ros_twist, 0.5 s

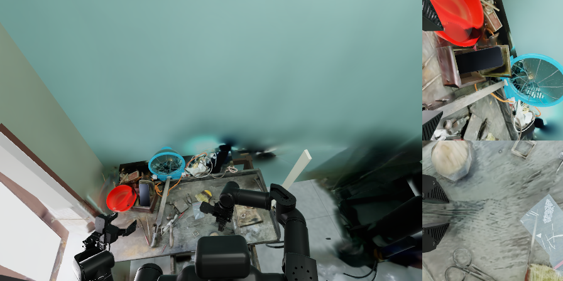R 363 -42 12, 0 -1 -100, 91 -41 0, 30. L 376 460 169, 76 -28 -59, -36 -93 -3, 108. Camera -73 12 1274, 66 0 -75, -3 -100 -2

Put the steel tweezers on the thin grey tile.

right_twist: {linear: {x: -0.001, y: 0.000, z: 0.000}, angular: {x: 0.00, y: 0.00, z: 0.00}}
right_gripper: {position: 0.000}
left_twist: {linear: {x: 0.000, y: 0.000, z: 0.000}, angular: {x: 0.00, y: 0.00, z: 0.00}}
left_gripper: {position: 0.108}
